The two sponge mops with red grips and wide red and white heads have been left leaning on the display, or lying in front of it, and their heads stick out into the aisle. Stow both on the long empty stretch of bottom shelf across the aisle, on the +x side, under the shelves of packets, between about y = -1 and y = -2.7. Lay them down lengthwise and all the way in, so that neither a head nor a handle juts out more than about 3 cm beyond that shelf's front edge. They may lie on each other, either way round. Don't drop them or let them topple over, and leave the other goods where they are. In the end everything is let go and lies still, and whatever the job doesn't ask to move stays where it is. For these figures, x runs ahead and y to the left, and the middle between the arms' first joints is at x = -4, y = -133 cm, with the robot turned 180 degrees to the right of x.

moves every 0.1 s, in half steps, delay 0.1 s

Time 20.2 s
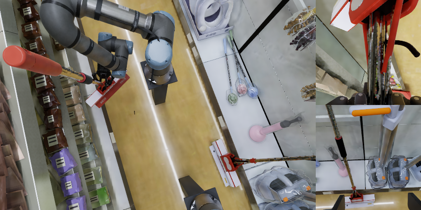C579 R652650186544589512529499404088 L413796334481563425596526498026

L334646658539514583490
L371618632532512568490
L375628658540516575490
L392632674547520580490
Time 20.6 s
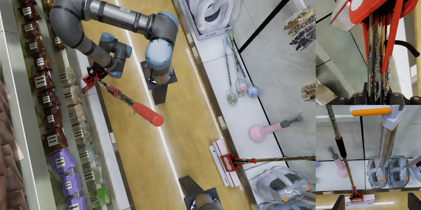C579 R652650186544589512529499404088 L393813350457563435583555498026

L410638694555524586490
L433636702562526589490
L465622693563526583490
L491602672560526573490
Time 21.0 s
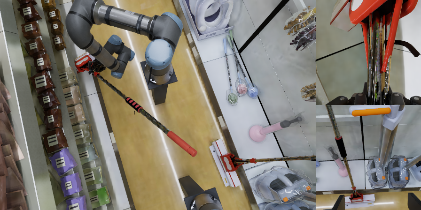C579 R652650186544589512529499404088 L381831375429554455557582508026

L509580638551522560490
L516554602540518545490
L514534564527512529490
L508518538516508518490
